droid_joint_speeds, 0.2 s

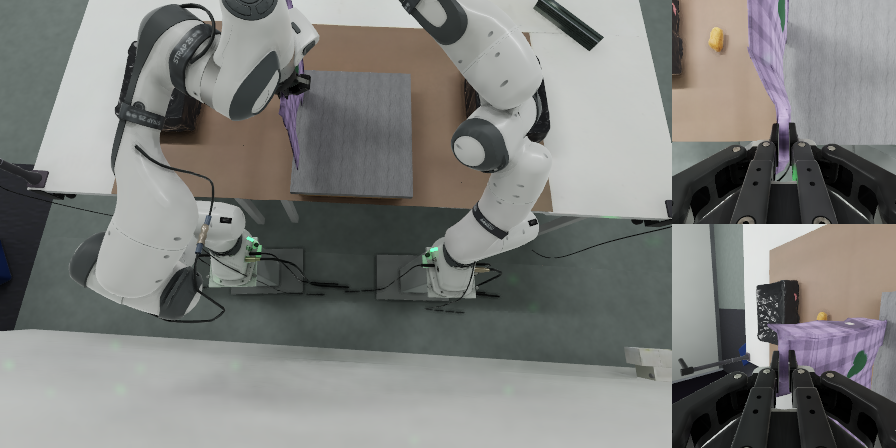R joints 18 22 28 -56 18 113 43, 532 149 534, 13 72 -69, 1 -69 -72, 11. L joints -6 -48 -29 -111 -10 83 -27, 246 153 470, 30 6 -95, -1 -100 -6, 11. Camera -221 8 1101, 25 1 -97, 5 -100 0

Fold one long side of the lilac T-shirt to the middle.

[-0.13, -0.19, -0.06, -0.19, -0.04, -0.23, -0.09, 1.00, 0.04, 0.11, -0.23, 0.05, -0.04, 0.09, -0.17, 1.00]
